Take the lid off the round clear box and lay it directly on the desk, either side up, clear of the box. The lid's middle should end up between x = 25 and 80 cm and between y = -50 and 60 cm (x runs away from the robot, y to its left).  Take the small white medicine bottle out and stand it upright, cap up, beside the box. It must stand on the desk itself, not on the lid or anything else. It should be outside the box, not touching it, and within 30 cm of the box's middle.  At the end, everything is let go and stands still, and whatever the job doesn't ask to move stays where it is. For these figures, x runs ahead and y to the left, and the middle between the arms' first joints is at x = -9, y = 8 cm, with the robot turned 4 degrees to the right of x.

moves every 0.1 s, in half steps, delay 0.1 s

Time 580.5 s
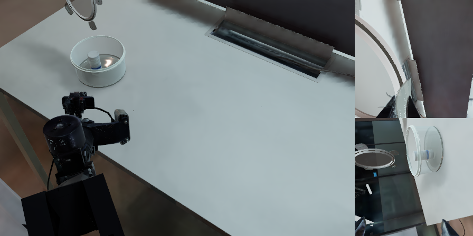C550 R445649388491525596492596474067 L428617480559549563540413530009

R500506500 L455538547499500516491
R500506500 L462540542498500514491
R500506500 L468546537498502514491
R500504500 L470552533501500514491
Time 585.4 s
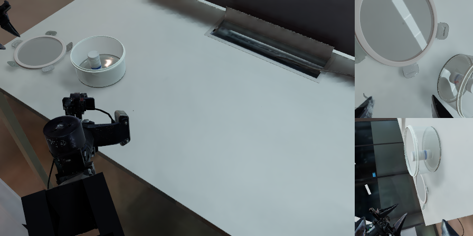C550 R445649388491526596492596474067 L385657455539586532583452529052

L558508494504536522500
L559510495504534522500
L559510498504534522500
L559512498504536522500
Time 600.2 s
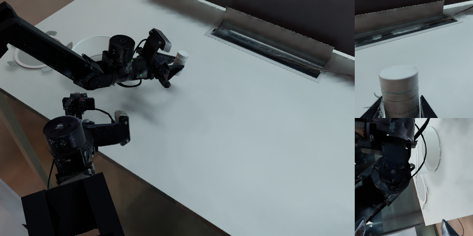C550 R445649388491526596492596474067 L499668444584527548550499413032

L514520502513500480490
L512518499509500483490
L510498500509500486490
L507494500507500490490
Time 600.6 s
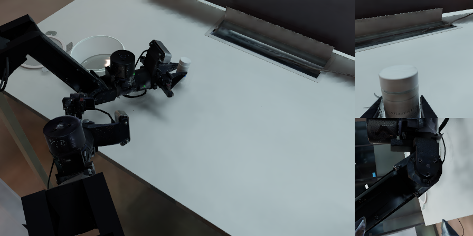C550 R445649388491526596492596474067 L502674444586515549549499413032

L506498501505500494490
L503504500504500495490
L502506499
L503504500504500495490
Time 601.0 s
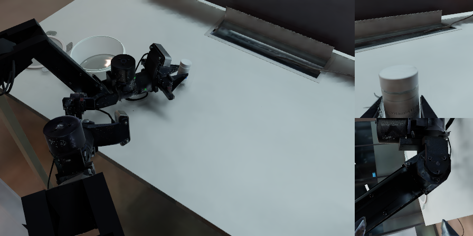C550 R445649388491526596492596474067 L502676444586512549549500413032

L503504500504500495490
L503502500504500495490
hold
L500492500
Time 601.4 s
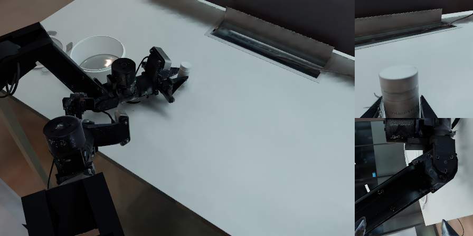C550 R445649388491526596492596474067 L502678444586511549549500413032

L500492500
L500492500
L500494500
L500492500
L500492500
L500494500
L500494500
L500494500
L500494500
L500492500
L500494500
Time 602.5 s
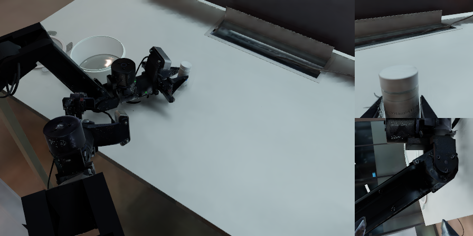C550 R445649388491526596492596474067 L503678444587510549549500413032

hold
hold
L500502500
L500508500
L500510500
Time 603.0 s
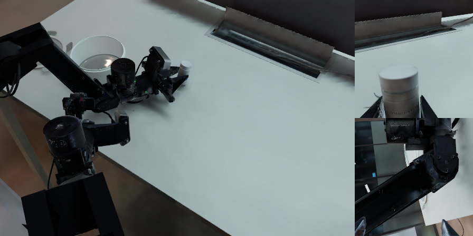C550 R445649388491526596492596474067 L502678444587509549549500413032

L500510500
L500506500
L500506500
L500506500
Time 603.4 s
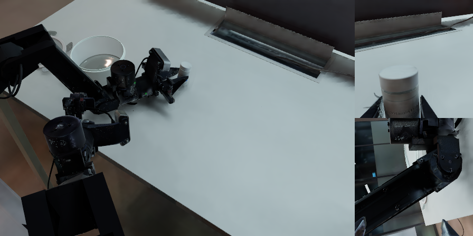C550 R445649388491526596492596474067 L502678444587508549549500413032

L500506500
L500506500
L500506500
L500506500
L500506500
L500506500
L500506500
L500506500
L499506498
L499506498
L499506498
L499506498
L499506498
L499506498
L499504498
L499506498
L499506498
L499504498
L499504498
L499504498
L499504498
L499504498
L499504498498500501527
L499504498498500501527
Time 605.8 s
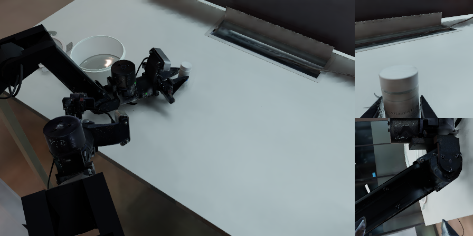C550 R445649388491526596492596474067 L503679444587509549549500413035

L501498502500500500519
L502484503504500495500
L502482503504500495500
L502480503502500493500
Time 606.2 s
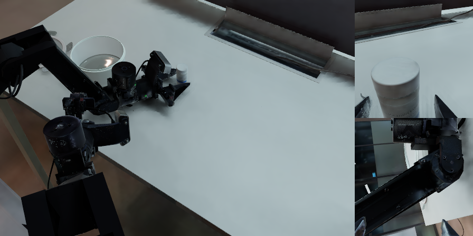C550 R445649388491526596492596474067 L502681444586512549549500413058

L504480505502498493500
L494458499498498501500
L488438494494500509500
L483408491491500517505
L480398490489500521505
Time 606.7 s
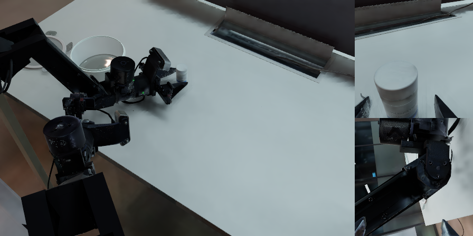C550 R445649388491526596492596474067 L500680443586519548549500413058

L475402487483500528500
L471410485480498533500
L481440492489498521500
L493470498496498505500
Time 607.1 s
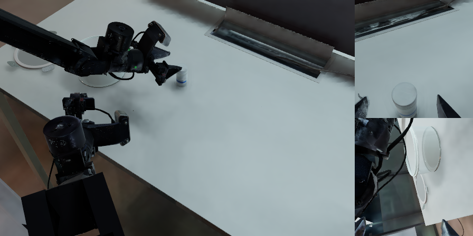C550 R445649388491526596492596474067 L495661440580541544549500413062

L500494503
L504488505
L505482506
L505482506
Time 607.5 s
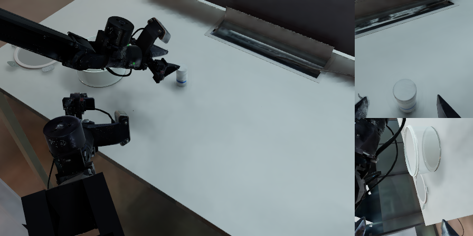C550 R445649388491526596492596474067 L494661439578545544549500413062

L505482506
L505482506
L505482506
L504484505
L502488503
L502490503
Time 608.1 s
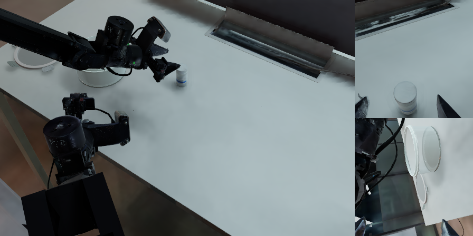C550 R445649388491526596492596474067 L495660439578544544549500413062

L502490503
L502490503
L502490503
L502490503
L502490503
L501494502
hold
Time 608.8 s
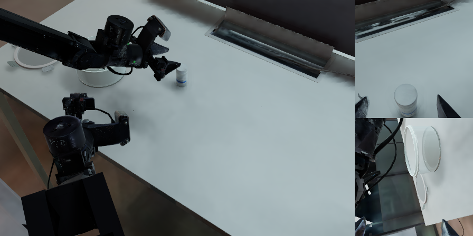C550 R445649388491526596492596474067 L495659440579543545549500413062

hold
hold
hold
hold
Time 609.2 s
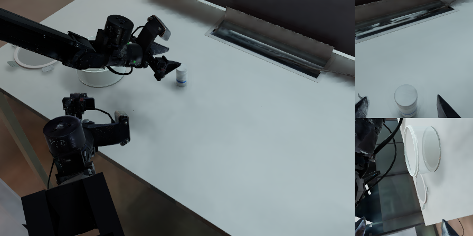C550 R445649388491526596492596474067 L495659440579542545549500413062

hold
hold
hold
hold
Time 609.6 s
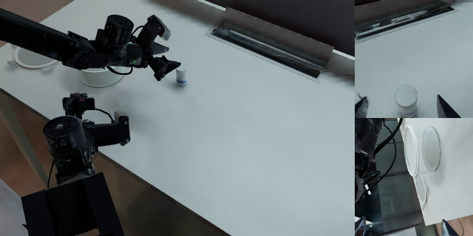C550 R445649388491526596492596474067 L495659440579542545549500413062

hold
hold
hold
hold
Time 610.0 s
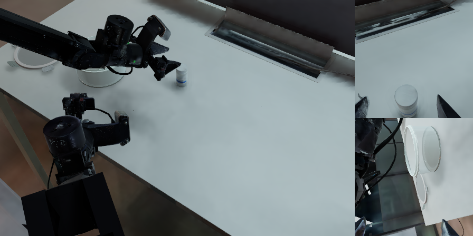C550 R445649388491526596492596474067 L495659440579542545549500413062

done
